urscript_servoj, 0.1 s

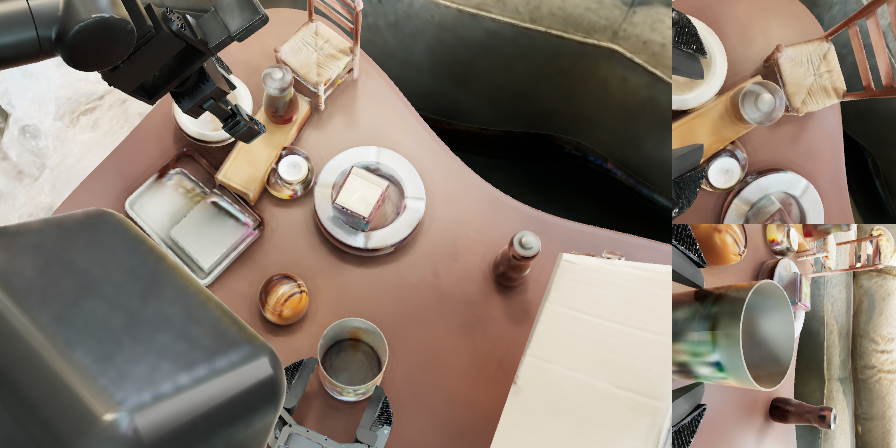R joints 10 -17 63 -68 -13 -34 -52, 259 -44 54, 94 8 -34, 9 -100 0, 81. L joints -53 52 -71 -89 72 50 7, 492 245 125, 35 -21 -91, -52 -85 -1, 58. Camera 86 -119 1135, 30 16 -94, 48 -88 0
servoj([0.1743, -0.2980, 1.1074, -1.1874, -0.2345, -0.5925, -0.8990]) # right
rq_move(5) # right
servoj([-0.9312, 0.9002, -1.2451, -1.5475, 1.2493, 0.8691, 0.1285]) # left
rq_move(75) # left

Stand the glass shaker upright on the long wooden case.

servoj([0.1744, -0.3020, 1.1058, -1.1940, -0.2392, -0.5803, -0.9001]) # right
rq_move(54) # right
servoj([-0.9818, 0.8968, -1.2947, -1.6251, 1.1790, 0.9551, 0.0685]) # left
rq_move(73) # left
